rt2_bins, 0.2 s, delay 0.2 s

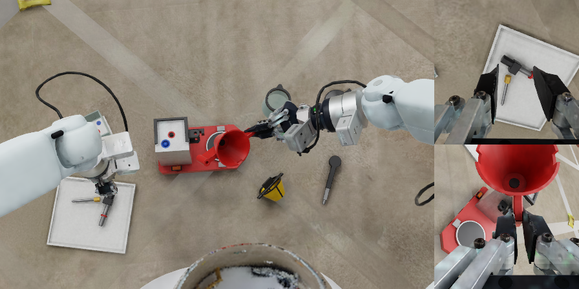R 429 -81 240, 4 86 -50, 70 34 63, 8. L 377 229 121, -7 -5 -100, -99 -12 7, 33. Camera 102 24 1435, 25 -3 -97, -11 -99 0

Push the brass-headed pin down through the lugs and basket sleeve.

0 127 128 122 122 139 120 255 126 135 119 141 128 122 164
